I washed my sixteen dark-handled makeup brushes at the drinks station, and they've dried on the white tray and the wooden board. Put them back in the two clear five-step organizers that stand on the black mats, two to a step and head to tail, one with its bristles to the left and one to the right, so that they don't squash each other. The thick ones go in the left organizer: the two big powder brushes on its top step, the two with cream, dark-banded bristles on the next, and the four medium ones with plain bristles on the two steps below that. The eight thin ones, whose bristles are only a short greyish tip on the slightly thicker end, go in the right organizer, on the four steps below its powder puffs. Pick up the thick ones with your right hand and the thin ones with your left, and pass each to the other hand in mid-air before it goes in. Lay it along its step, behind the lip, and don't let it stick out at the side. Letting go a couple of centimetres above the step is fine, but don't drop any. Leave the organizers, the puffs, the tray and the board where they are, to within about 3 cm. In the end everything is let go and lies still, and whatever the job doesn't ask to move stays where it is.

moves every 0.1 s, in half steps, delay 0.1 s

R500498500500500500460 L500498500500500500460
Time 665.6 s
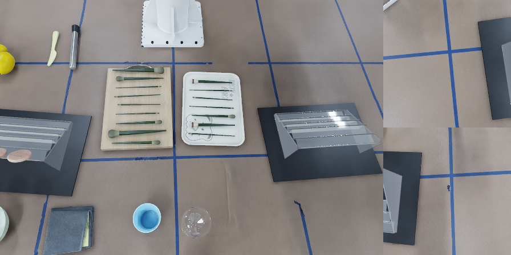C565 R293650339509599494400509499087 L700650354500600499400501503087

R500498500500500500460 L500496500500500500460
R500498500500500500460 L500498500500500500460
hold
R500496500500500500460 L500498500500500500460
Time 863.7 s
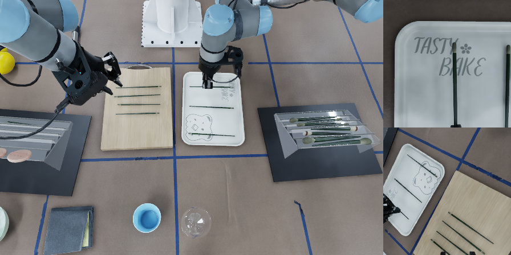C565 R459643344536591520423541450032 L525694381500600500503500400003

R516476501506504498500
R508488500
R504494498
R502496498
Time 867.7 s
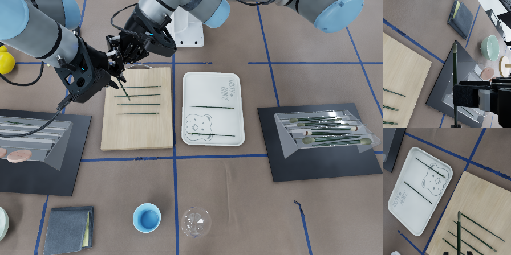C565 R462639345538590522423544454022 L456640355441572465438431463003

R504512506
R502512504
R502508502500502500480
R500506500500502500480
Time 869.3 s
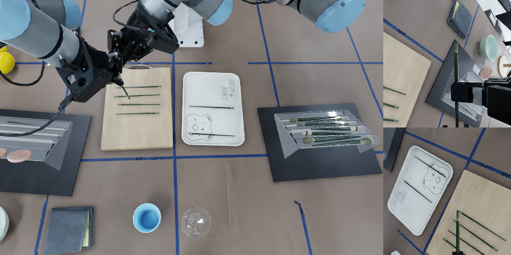C565 R462639345538590523423544454004 L457638356440572465438430463022

R496484496 L510494502
R498488496 L506498500
R498492498 L504500498
R498494498
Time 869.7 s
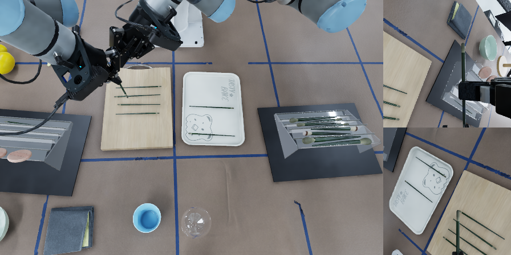C565 R461637345538590523423544454004 L458637357440572465438430463022

R498494498
hold
hold
hold
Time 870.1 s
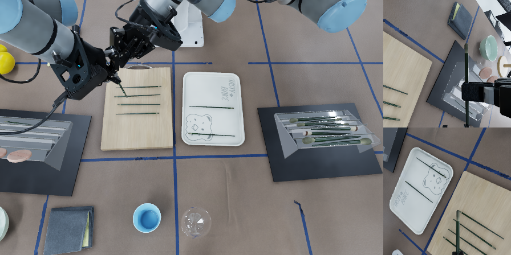C565 R461636345538590522423544454004 L459637357440572465438431463022

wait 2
R494510500498498502496
R474536495492492504496
R442572489482482507496
R405614485469468510496
R365652483459456514496
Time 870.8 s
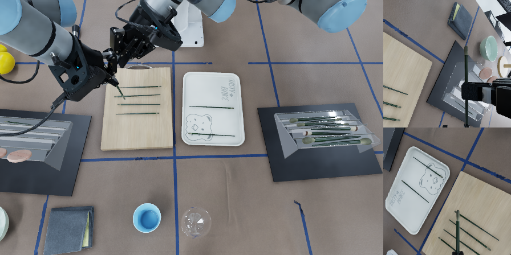C565 R458640344536591520424541450004 L459637357440572465438431463022

R327678481449442519496
R356644487459452516496
R334650490455444522496
R312652495453438526496
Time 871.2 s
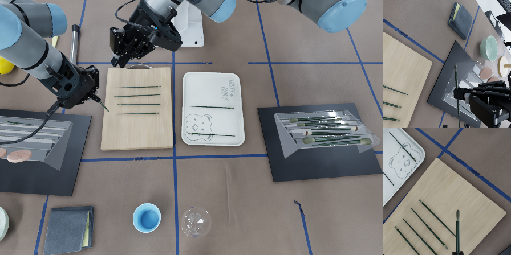C565 R441658341527596509434526430004 L459637357440572465438431463022

R282656499448428531496
R322622501459442526496
R312612505458438530496
R307598508460438534496
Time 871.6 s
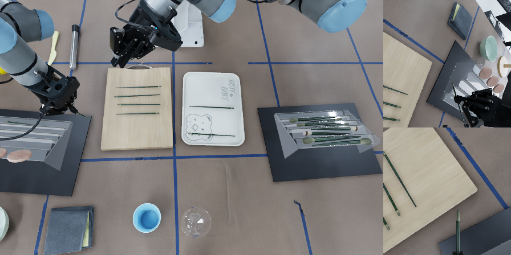C565 R418675340516599496453504412004 L459637357440572465438431463022

R301588512460434536496
R307574512464436538496
R331556514470444535496
R371538512477458527496
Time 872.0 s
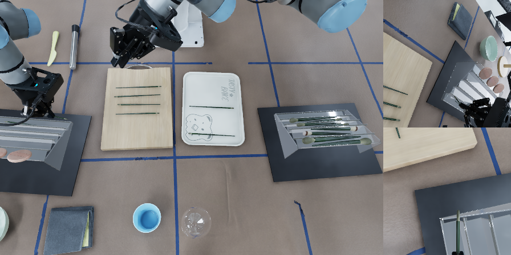C565 R395686341505598482478483404004 L459637357440572465438431463022

R415524510485472517496
R450514508492484510496
R474508505496492506496
R488504503
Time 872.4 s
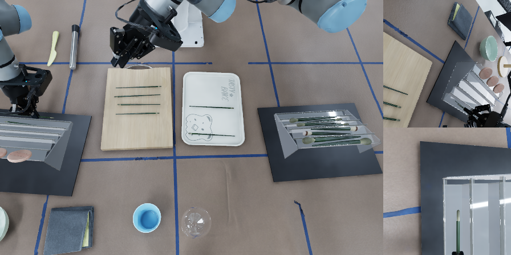C565 R383690342499597475493475403004 L459637357440572465438431463022

R494504504
R496502504
R498502504
hold
